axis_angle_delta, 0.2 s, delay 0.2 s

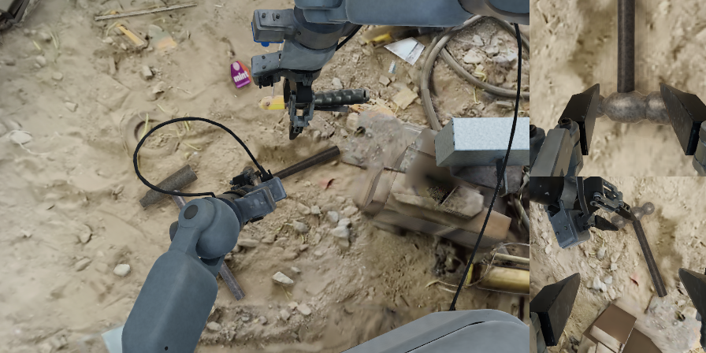R 451 -110 269, -25 25 -93, 91 -27 -32, 79. L 398 -41 60, 27 -44 -86, -96 -4 -28, 48. Camera 153 61 1332, 20 -8 -98, -39 -92 0

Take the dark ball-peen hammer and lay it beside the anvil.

right position: 0.0 0.0 0.0; rotation: 0.42 0.04 0.91 0.1; gripper: 8.0
left position: -1.3 1.8 8.6; rotation: -0.77 -0.60 0.21 0.6; gripper: 9.0
